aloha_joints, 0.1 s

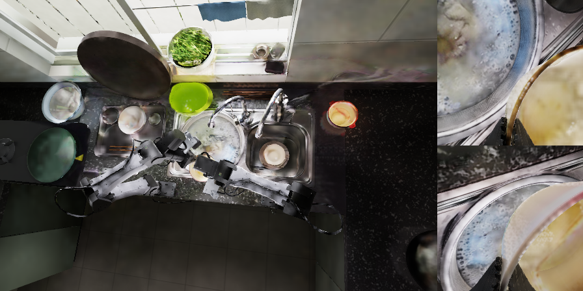R joints 73 81 68 -58 -1 -94, 88 -11 147, 8 32 -94, 21 92 33, 6. L joints -47 68 57 -56 18 -14, 139 81 151, 1 -47 -88, -62 -70 36, 6. Camera -6 -211 1155, 20 19 -96, 9 -98 -17
[-0.828, 1.192, 0.997, -0.986, 0.310, -0.239, 0.06, 1.270, 1.413, 1.189, -1.009, -0.021, -1.648, 0.07]

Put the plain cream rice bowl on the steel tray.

[-0.827, 1.187, 0.991, -0.984, 0.308, -0.227, 0.00, 1.270, 1.413, 1.189, -1.009, -0.021, -1.647, 0.00]
